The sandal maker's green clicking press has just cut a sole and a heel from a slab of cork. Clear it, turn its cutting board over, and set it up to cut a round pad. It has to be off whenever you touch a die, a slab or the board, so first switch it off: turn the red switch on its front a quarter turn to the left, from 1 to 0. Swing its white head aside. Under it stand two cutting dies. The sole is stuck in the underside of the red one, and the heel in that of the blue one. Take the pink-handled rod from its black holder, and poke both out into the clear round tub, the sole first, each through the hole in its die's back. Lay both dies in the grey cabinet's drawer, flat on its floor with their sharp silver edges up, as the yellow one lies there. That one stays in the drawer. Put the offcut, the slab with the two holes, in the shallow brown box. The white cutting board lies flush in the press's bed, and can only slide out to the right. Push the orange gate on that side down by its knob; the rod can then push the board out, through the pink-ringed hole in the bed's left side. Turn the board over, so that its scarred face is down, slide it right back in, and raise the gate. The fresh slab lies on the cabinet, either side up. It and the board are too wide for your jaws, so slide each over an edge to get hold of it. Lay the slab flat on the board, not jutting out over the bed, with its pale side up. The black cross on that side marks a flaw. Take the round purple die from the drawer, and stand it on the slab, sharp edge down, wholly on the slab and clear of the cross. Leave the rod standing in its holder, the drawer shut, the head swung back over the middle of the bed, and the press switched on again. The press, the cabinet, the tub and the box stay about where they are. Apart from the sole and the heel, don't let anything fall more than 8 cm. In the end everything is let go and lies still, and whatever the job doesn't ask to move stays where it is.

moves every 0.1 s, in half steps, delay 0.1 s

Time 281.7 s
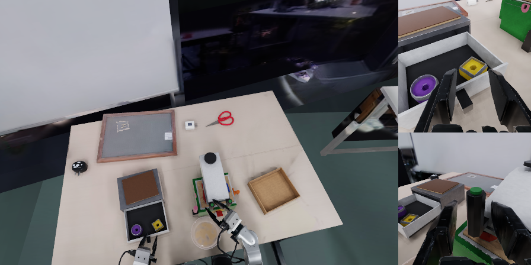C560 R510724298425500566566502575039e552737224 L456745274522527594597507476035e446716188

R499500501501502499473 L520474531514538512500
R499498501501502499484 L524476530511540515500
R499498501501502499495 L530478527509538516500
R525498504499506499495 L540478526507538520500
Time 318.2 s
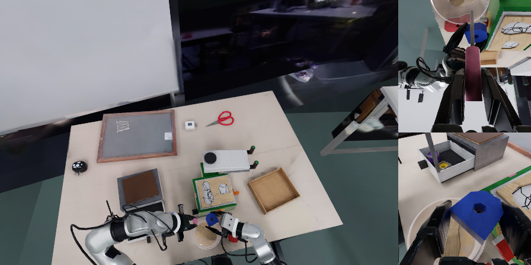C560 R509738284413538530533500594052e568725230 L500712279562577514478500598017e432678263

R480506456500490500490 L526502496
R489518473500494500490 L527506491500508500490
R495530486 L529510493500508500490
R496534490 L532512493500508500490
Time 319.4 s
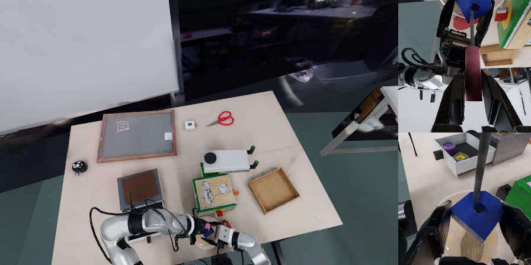C560 R506744276411539525527499596052e567726224 L510718276563577507487502599017e440680270

hold
hold
hold
L499504501
L497506506
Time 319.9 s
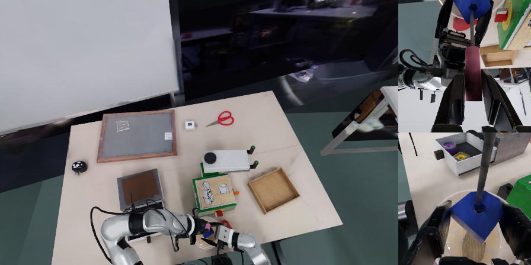C560 R505744276411539525527500596052e567726224 L510718276563577507487501599017e440681270

L498512504
L500514503
L500510500
L500510500
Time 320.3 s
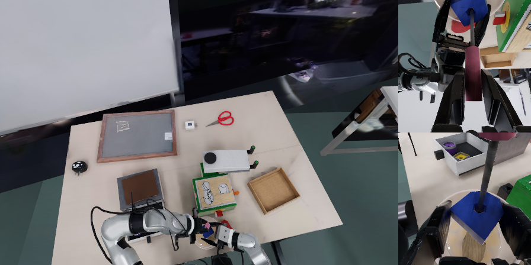C560 R505744276411539525527500596052e567726224 L510720277563577507487501599017e439683270

L500512500
L500514500
L501514499
L501514499
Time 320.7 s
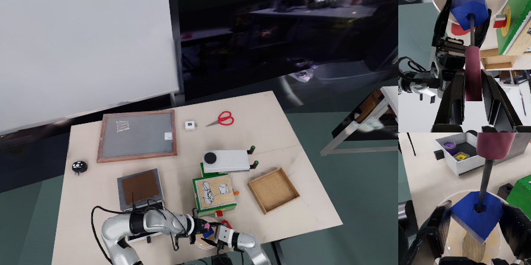C560 R505744276411539525527500596052e567726224 L509722277563577507487501599017e439684270

L500514500
L500514500
L501514499
L501514499
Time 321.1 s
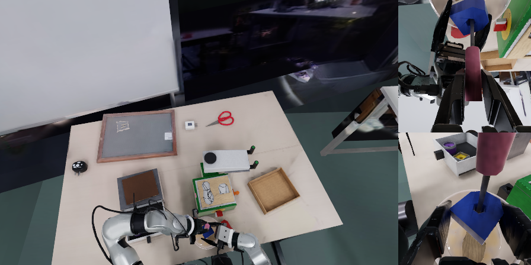C560 R506744276411539525527500596052e567726224 L509725277563577507487501599017e439686271

L500516497
L500516497
L500514497
L501508499
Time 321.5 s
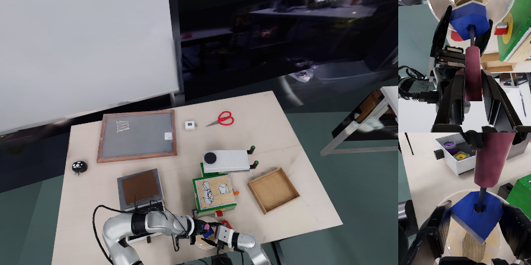C560 R506744276411539525527500596052e567726224 L509728277563577507487501599017e439688271

hold
hold
hold
hold
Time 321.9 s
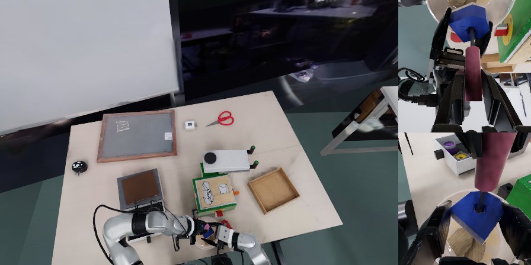C560 R506744276411539525527500596052e567726224 L510728277563577507487501599017e439688271

L499474499
L499446499
L494426503500498500490
L491426508499494499490
L470462527498480491490
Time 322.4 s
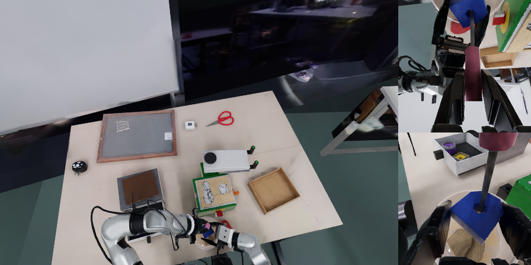C560 R505744276411539525527499596052e567726224 L509719278563577509488498599017e438683270

L453496537495470486490
L444518548497464481490
L446518551502464482490
L449516551504464480490
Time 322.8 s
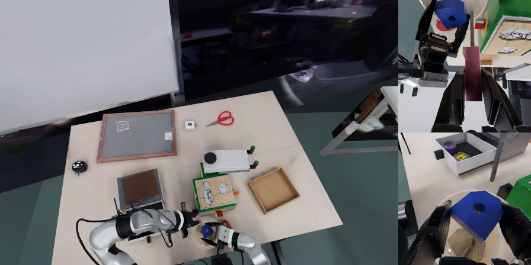C560 R505744276411539525527500596052e567726224 L501720284566573519468504595017e431684263

L448514553504464480490
L470504535505478488490
L468504537505478488490
L461510543502474485490
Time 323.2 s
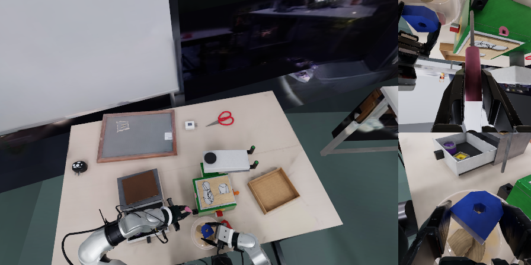C560 R505744276411539525527500596052e568726224 L492723292567567533450507587017e424688256

R517476507 L466510534472450472490e484520477
R533452513 L486498521446434458490
R531456513 L501488504451450464490
R532450514 L504486502445448460490
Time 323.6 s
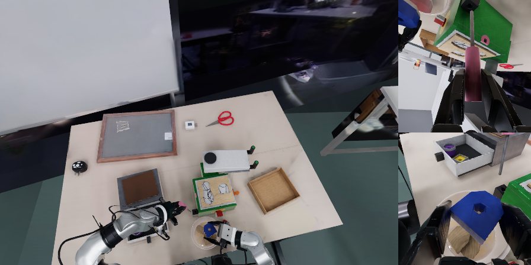C560 R508740277411539524527500596052e569724225 L487726297566564541431530566017e422691252

R539444519 L501490501434438457490
R532452517 L500494500445450463490
R529454533509506495490 L500496500441448462490
R530454548516514488490 L500498500434438457490
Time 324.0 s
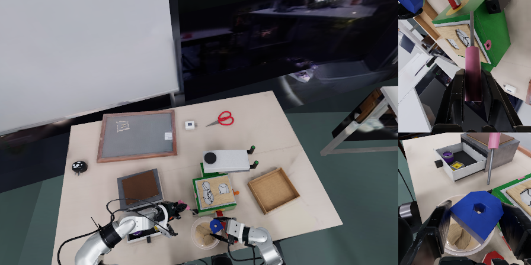C560 R514732279411539525527500596052e572720227 L488725297566563541426561527017e421692251

R526462544516512488490 L500498497444448465490
R520474546518516484490 L502496496438446461490
R517480557522520480490 L500496497429436454490
R516478569528526475490 L500498497415422445490e497518494
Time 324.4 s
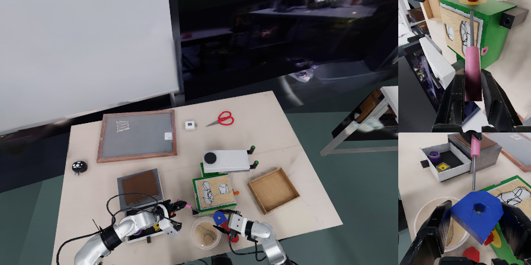C560 R516726287416543534532488594052e574717232 L488724298566563541441577478017e421693250

R518482570528528475490 L499498499411418443490e500520500
R516492548519520483490 L478514509431436460490
R514498528509512489490 L458532519452454473490
R512500513503506494490 L467526517475476487490
